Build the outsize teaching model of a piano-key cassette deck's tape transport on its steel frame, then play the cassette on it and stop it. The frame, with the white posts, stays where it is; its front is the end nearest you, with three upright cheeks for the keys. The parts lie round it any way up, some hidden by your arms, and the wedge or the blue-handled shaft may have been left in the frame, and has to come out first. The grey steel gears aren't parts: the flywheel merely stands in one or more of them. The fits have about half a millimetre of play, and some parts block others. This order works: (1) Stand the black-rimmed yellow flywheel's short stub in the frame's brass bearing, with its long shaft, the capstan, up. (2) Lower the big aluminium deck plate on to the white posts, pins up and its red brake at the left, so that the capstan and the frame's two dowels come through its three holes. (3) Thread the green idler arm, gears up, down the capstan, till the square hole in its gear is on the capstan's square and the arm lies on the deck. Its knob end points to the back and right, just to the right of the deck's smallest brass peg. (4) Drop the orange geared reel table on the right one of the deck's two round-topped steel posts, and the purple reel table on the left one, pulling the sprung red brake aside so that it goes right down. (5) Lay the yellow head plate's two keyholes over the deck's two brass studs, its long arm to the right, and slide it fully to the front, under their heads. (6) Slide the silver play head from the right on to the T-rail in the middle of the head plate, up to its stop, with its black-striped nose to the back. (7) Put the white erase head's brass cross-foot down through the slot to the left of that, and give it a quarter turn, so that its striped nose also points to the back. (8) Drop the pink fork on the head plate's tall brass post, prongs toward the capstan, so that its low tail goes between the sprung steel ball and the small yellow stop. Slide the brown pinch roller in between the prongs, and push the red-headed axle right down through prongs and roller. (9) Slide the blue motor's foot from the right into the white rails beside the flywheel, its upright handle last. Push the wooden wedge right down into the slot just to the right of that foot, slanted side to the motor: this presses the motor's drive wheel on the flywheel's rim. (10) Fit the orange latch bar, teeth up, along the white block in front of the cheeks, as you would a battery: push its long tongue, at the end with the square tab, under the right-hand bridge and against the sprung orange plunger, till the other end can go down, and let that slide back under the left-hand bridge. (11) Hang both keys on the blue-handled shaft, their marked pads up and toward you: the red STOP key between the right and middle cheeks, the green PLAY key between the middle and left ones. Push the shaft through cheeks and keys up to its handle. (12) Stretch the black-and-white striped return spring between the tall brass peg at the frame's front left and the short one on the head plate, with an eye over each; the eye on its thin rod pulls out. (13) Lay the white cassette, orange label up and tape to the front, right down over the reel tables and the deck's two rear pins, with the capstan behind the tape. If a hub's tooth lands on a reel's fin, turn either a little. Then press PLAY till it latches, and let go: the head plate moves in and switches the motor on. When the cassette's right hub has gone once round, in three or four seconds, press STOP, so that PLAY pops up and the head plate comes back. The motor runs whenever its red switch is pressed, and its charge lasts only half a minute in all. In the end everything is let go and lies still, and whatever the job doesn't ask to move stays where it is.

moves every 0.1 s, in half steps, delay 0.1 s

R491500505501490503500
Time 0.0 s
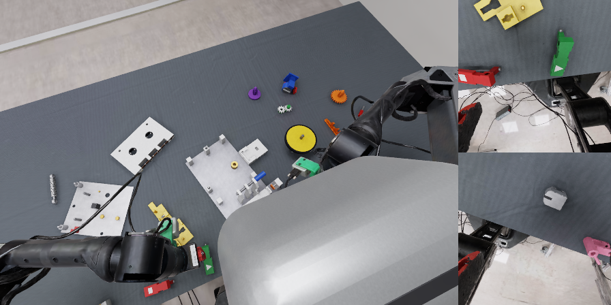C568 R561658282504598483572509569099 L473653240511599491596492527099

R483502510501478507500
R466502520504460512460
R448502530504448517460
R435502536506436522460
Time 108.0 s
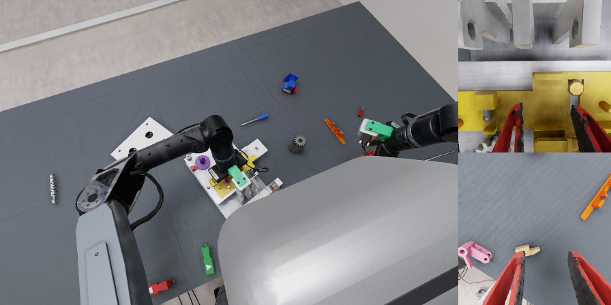C568 R600651315482597518547492588031 L503676300516596479419501441034

L496502500
L496502500
L496502500
L496502500
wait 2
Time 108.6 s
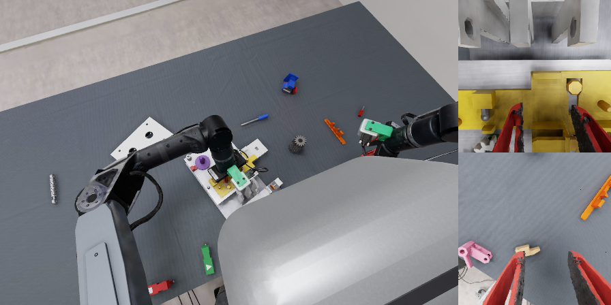C568 R600651315482597518547492588031 L502676300516596479419501441034

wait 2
L503504497498500499465
L506506496500500500465
L508508492500500500480
L509508493
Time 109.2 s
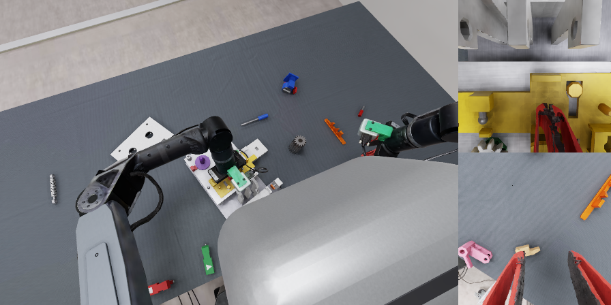C568 R600651315482597518547492588031 L503677299516596479420500440000

L507504494
L505500498
L509498495
L514498488
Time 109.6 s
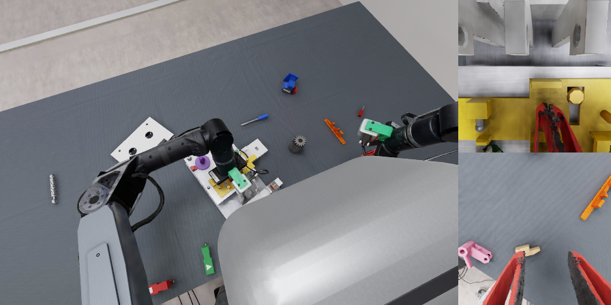C568 R600651315482597518547492588031 L503678299516596479420500440000

L515498485
L516500483
L515498485
L516498483
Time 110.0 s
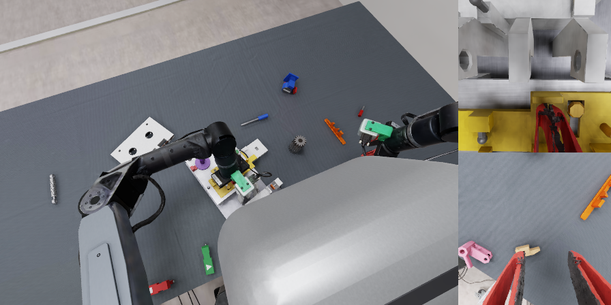C568 R600651315482597518547492588031 L505678296517596479420500440000

L514498482
L515500480498504499500
L514500482
L516500483
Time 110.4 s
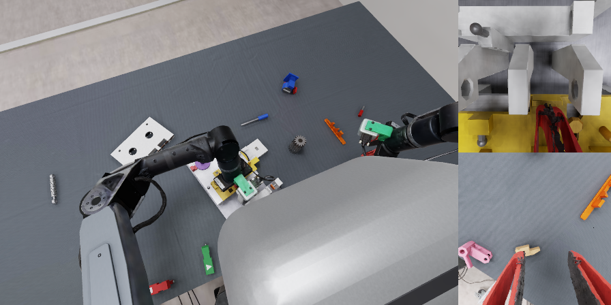C568 R600651315482597518547492588031 L507678294517596479420500440000

L514498488
L509498493
L506498496
L506498496
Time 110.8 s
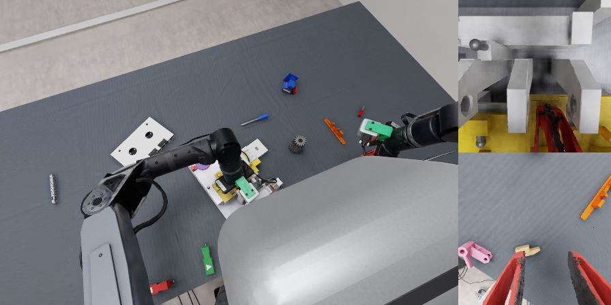C568 R600651315482597518547492588031 L508678292517596478420500440000

L506498496
L505498498
L504498500
hold
hold
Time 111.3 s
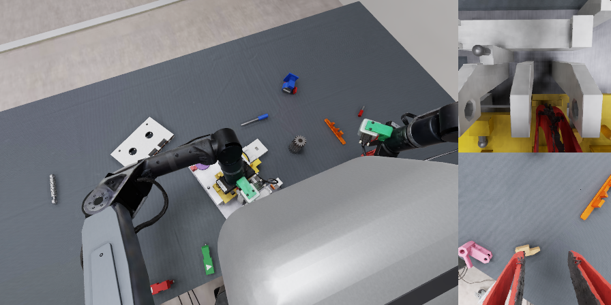C568 R600651315482597518547492588031 L509678292516596478420500441000

hold
L496488505
L492476508
L486456512
L485446515
L465450511503486499500
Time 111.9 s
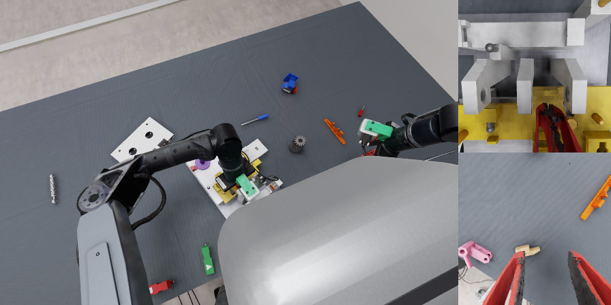C568 R600651315482597518547492588031 L508673293516596478419500441000

L446460506503474499500
L402482500502454496536
L377500499502440494536
L352512497502430494526
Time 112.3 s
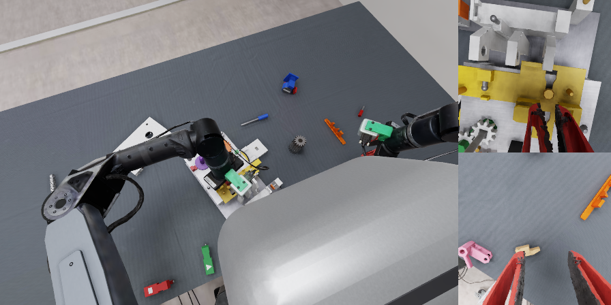C568 R600651315482597518547492588031 L498666294523596484433503426019

L344516494502426494506
L343516491502426494500
L342516490504426495500
L342516488504426495500
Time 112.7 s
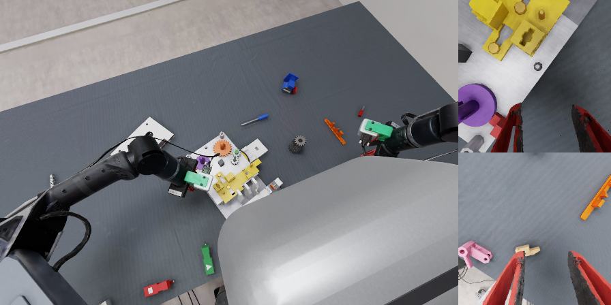C568 R600651315482597518547492588031 L472668294532595499476508403035

L343518487503424493500
L345516487503424493500
L343516487502426494500
L343516487502426494500
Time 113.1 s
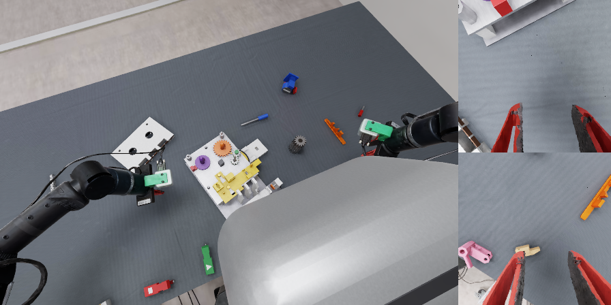C568 R600651315482597518547492588031 L445671292534592519526510404035

L344518485502426494500
L342518484502426494500
L344516485502426494500
L346514484502426496500
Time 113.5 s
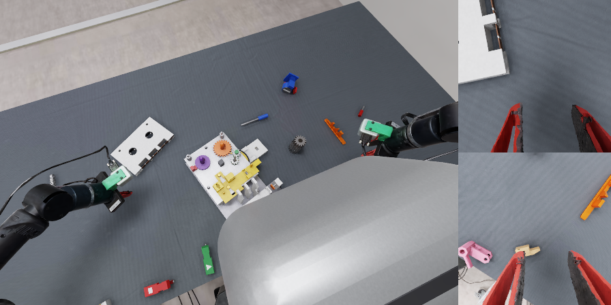C568 R600651315482597518547492588031 L417674292525590535570509429035

L347516482503428497500
L349516483504428495500
L347516482502428494500
L351514483502428494500
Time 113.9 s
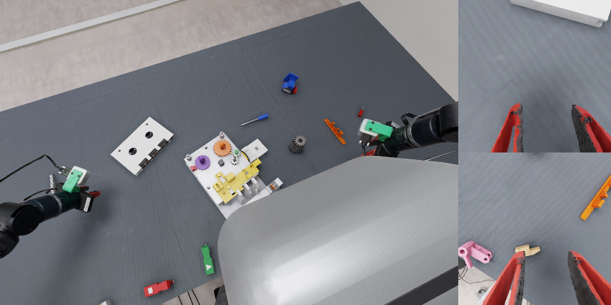C568 R600651315482597518547492588031 L389677290508588546596506472035

L353514484504428495500
L363514486503434497500
L375514489502440496500
L411512495502456496500
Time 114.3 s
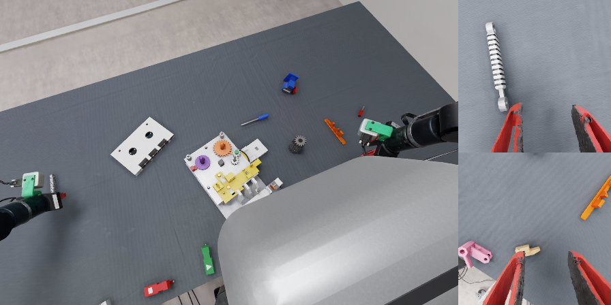C568 R600651315482597518547492588031 L361679287488587547598502521035

L440512499502470496500
L472508499501486498500
L491504501
hold
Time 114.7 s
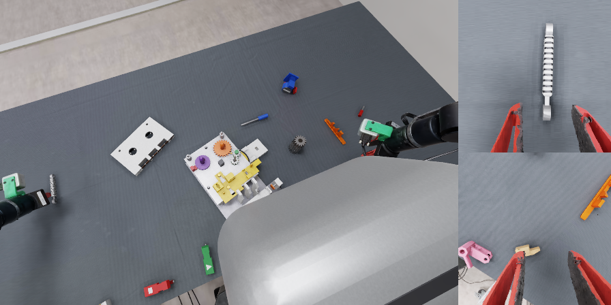C568 R600651315482597518547492588031 L350681286481587545593500538035

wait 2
L495514507503500499493
L494528515503504497493
L496540520503504497495
L496542524503504497500
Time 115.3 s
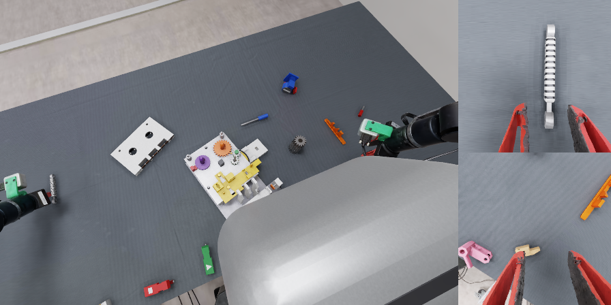C568 R600651315482597518547492588031 L349684288483587547593499537029

L499536523
L499532519
L499522517
L500518511
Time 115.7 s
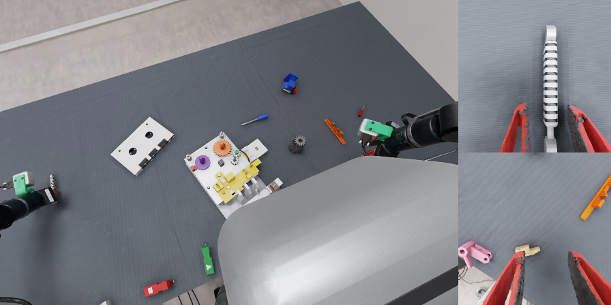C568 R600651315482597518547492588031 L348691292484586548593497536028

L500508506
L499504502
L497500501500500500472
L498500499500500500472
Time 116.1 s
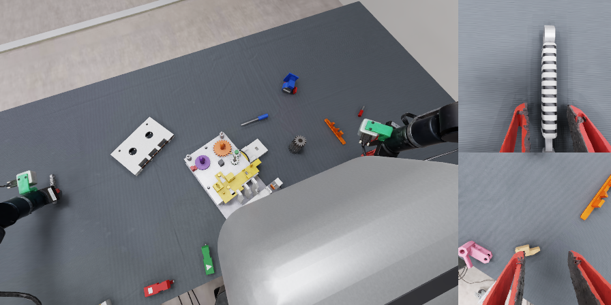C568 R600651315482597518547492588031 L348692293484586548593497536021

L500500500500500500485
L500500500500500500491
L498500499500500500491
L500500500500500500491
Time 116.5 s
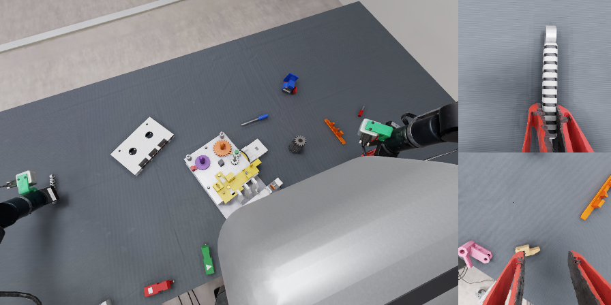C568 R600651315482597518547492588031 L348692293484586548593497536009

hold
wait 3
L500480500
L499458497
L505444493
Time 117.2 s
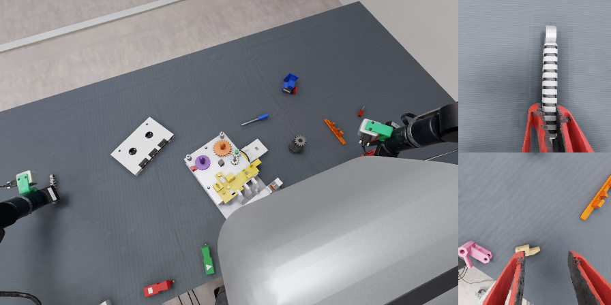C568 R600651315482597518547492588031 L349691293485587548593496536009

L504440484501496503491
L536462465498492504491
L566478456498490504491
L596494442498490504491
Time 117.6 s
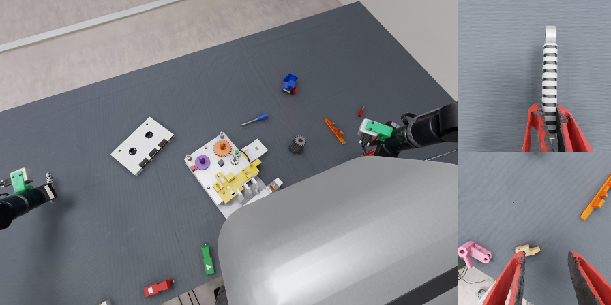C568 R600651315482597518547492588031 L355683291482586547591497540009

L607504432498488506491
L617508427496488505491
L622508432497486503491
L623506434497486503491
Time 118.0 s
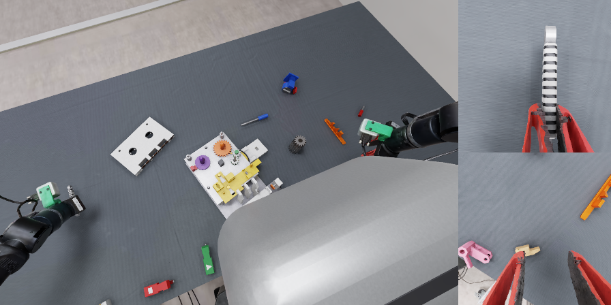C568 R600651315482597518547492588031 L378684280475586544587500550009

L625508435496488505491
L624508437498488504491
L624508441498488504491
L599508455497492501491
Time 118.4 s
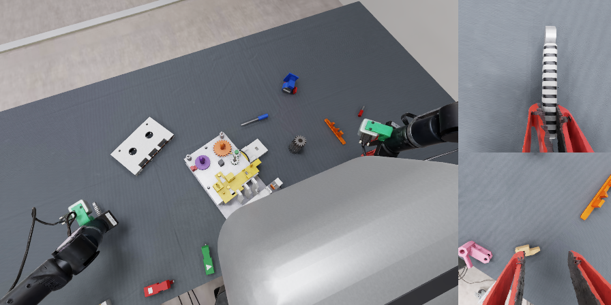C568 R600651315482597518547492588031 L401685267467586539580503560009

L583510472498496499491
L542520487
L520534498
L504530502
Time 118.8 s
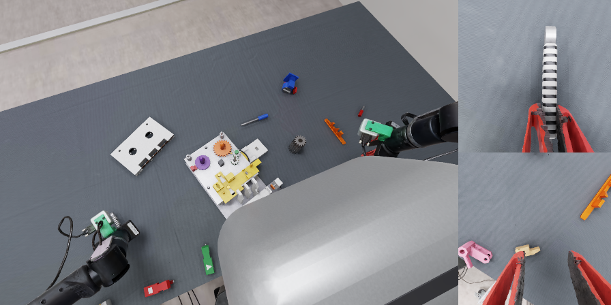C568 R600651315482597518547492588031 L415688261466587537578504562009

L497524501
L499510502
hold
hold
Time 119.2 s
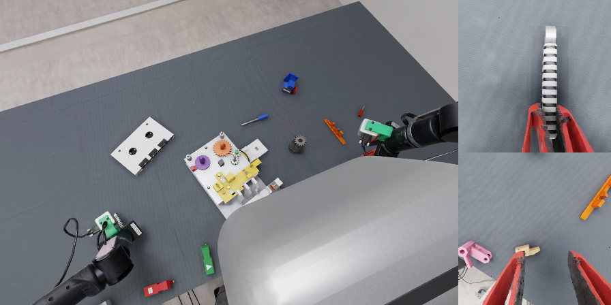C568 R600651315482597518547492588031 L415692262466587537578504562009

hold
L499500502502500501523
L500500500502500501523
L500500500500500500517
hold
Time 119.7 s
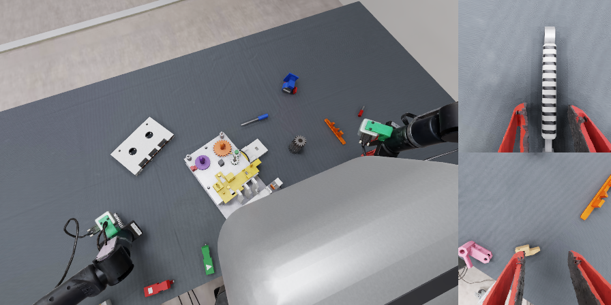C568 R600651315482597518547492588031 L415692262466586537578504562030

hold
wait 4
L499496513
L498492525
L502488527
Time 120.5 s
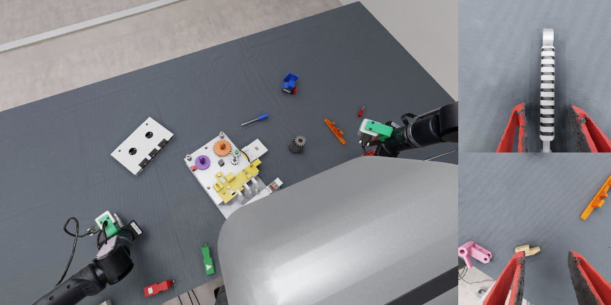C568 R600651315482597518547492588031 L415692263466586537578504563031

L506490522
L512492518
L515490517
L512482514496500498500
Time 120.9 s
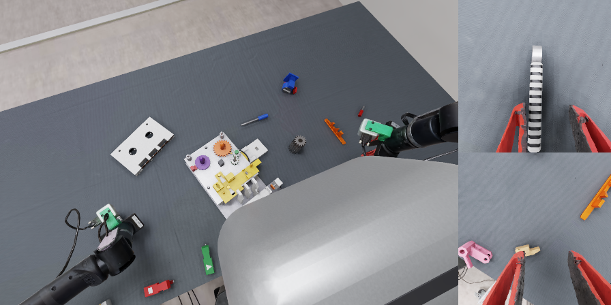C568 R600651315482597518547492588031 L416690267466586537578504563031

L504474510495500496500
L493474512481502483500
L485478509467500469500
L467474517461496464511
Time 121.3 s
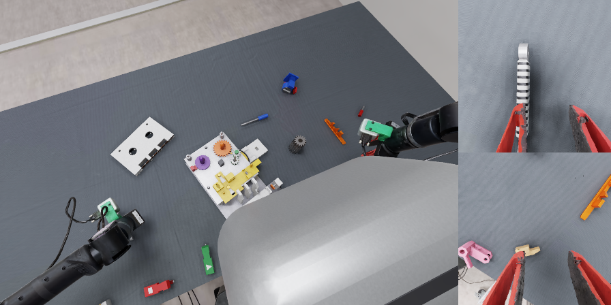C568 R600651315482597518547492588031 L418687268475593527579503561031

L467476517458496461511
L472478521457496458506
L476480520455498457500
L483484519464498468500
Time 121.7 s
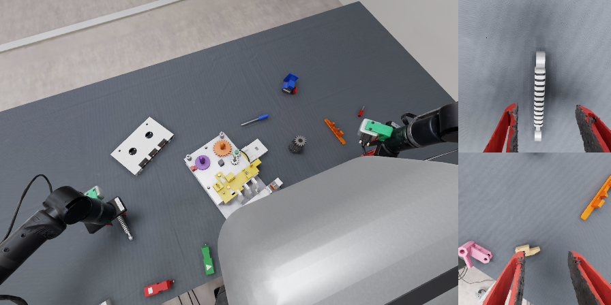C568 R600651315482597518547492588031 L412683269504600495579500561041

L490488518476498479500
L498496510489500489500
L502498505
L500500500
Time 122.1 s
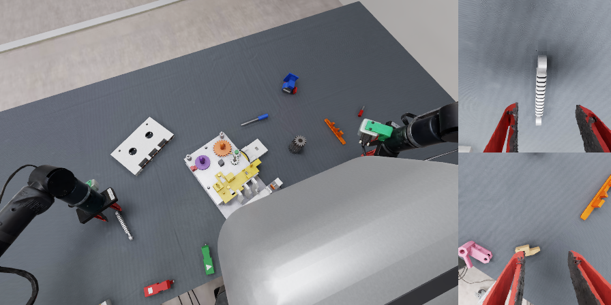C568 R600651315482597518547492588031 L410681272517597481579499562041

hold
hold
L505508489506500507484
L510516482514500512484
L515528465523502518491
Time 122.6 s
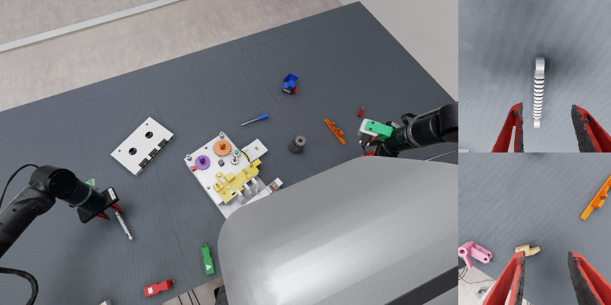C568 R600651315482597518547492588031 L411682272514598485579499561031

L510536454527500524500
L508536460519500517500
L505534472510500508500
L496526488
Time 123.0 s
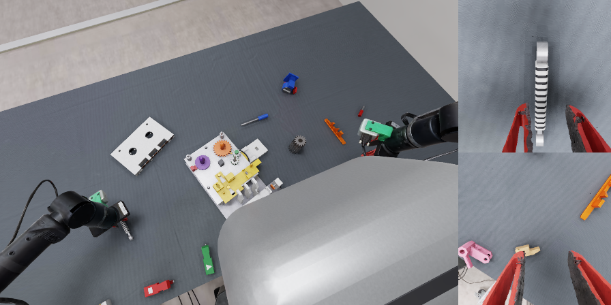C568 R600651315482597518547492588031 L414688267501600499580499560026

L499520493
L497512497
L499506497
L496502498500500500474
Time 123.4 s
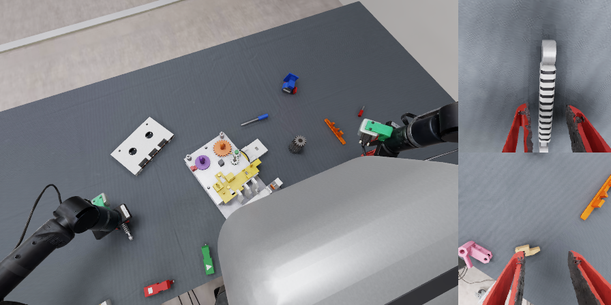C568 R600651315482597518547492588031 L414691266501600500580499560026

L496502498500500500474
L496502498500500500487
L496502498500500500491
L499502497500500500491
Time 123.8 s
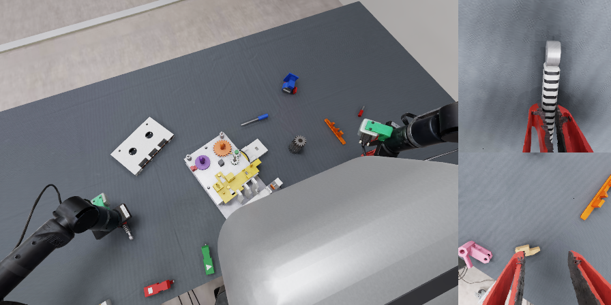C568 R600651315482597518547492588031 L414691266501600501580499560009

L498502499500500500491
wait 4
L499500497506500492491
L499498497514500482491
L496496494520498472491
L491494490525496465491
L486494488526494463491
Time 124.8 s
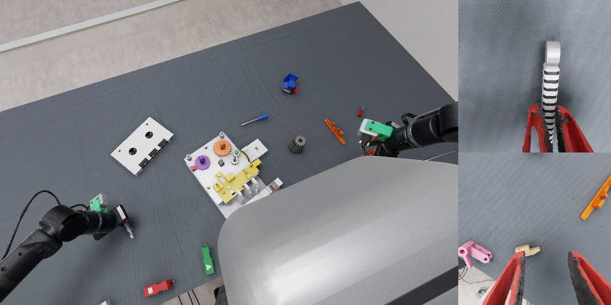C568 R600651315482597518547492588031 L415691267517598513580479557009

L482496486527494461491
L484498487526494463491
L486500488524492464491
L489502491522494468491
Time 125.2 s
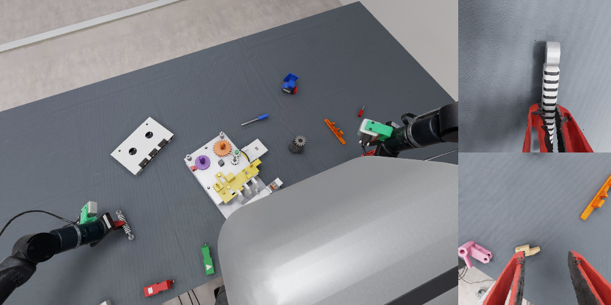C568 R600651315482597518547492588031 L414690266542585532569447549009

L490504494519496469491
L493504495515496474491
L497504497510496480491
L508502501505500489491
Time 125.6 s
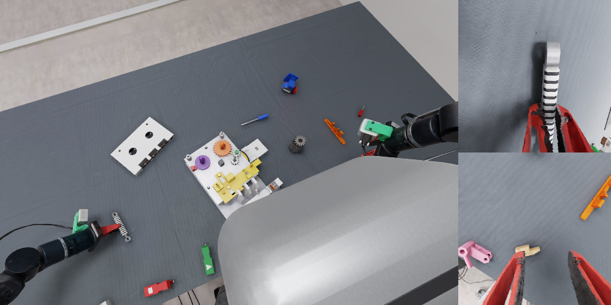C568 R600651315482597518547492588031 L412691264556570544557429542009

L508504501
L510502502
L510502502
L510502502
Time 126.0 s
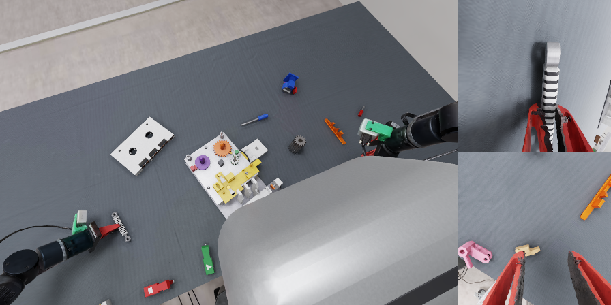C568 R600651315482597518547492588031 L412691264558568545554427541009

L510502502
L510502502
L506502500
L504502500
L504502500
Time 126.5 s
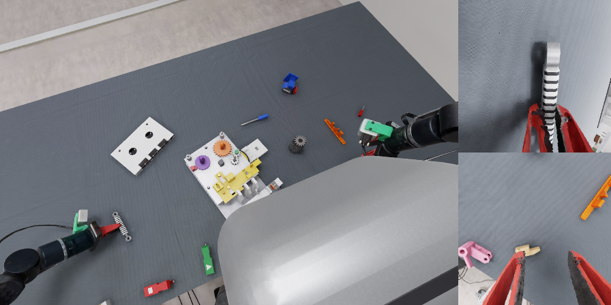C568 R600651315482597518547492588031 L412691265558568545554426541009

L504502500
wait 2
L501500498500500500514
L501496498500500500509
L499498497500500500506
L495504496
L489496491
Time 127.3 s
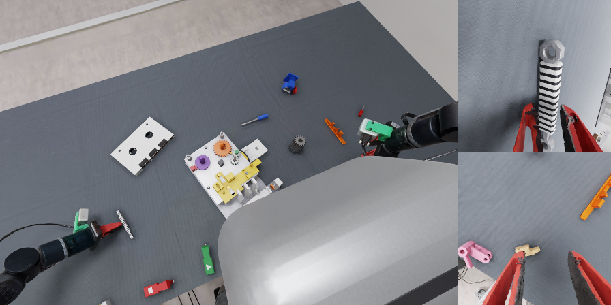C568 R600651315482597518547492588031 L413690265559567545553426540017

L485488485
L479478483
L472468484
L472460490495498507500
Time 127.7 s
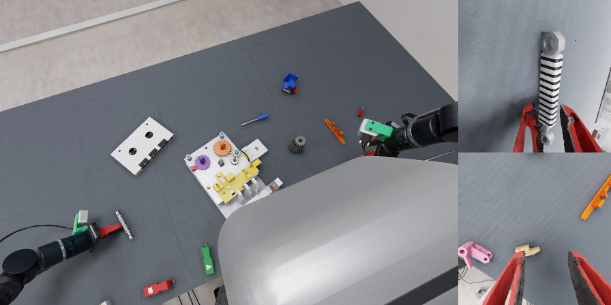C568 R600651315482597518547492588031 L412689263560567544554426541017

L473458497489498511500
L483464510476502520524
L485474515464506530524
L490476530455510540514
